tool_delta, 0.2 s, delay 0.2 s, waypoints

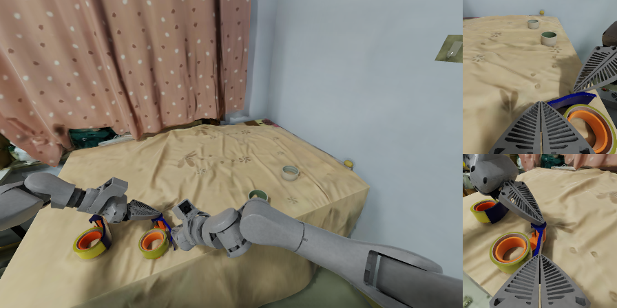R -202 584 404, -59 66 46, 62 0 79, 0. L -287 573 466, 69 66 29, 39 0 -92, 0. Base. Camera 645, 0 55 84, 100 1 0

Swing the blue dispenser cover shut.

R499488500500498499500 L495501501500498500500 B500500501
